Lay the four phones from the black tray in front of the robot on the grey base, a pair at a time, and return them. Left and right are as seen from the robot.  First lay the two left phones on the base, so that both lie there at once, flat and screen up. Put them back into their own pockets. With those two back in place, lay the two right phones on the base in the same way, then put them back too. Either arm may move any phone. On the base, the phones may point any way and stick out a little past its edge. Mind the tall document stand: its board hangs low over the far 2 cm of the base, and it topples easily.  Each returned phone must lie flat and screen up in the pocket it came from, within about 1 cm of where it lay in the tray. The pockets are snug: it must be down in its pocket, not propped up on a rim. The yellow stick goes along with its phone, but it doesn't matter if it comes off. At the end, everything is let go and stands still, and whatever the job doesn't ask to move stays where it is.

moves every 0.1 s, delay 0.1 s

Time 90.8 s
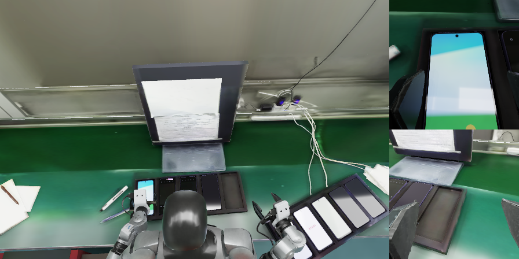C556 R563728323461527588592506539080e551735258 L443758341494556583600505504079e428729261

L486482513508498501500e492492504
L485481514509498500500
L487484512508497500500
L488487509507497501500
L490490507506498501500
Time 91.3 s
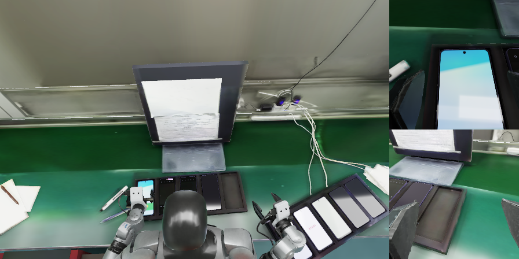C556 R563728323461527588592506539080e551735258 L440754344494550586600504505079e426727261

L490490506506498501500
L489491506506498502500
L488491506506497502500
L488491506506497502500
L489491506506498502500
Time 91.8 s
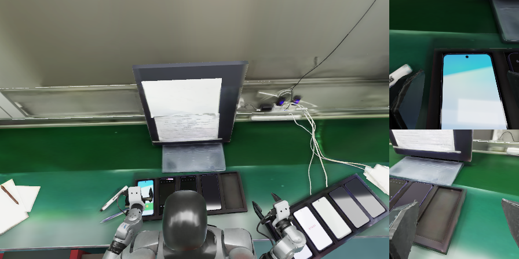C556 R563728323461527588592506539080e551735258 L438754345495548588600502505079e426727261

L489491506506498502500
L489491505506498502500
L490491504505497502500
L491491504505497502500
L492491504504498502500
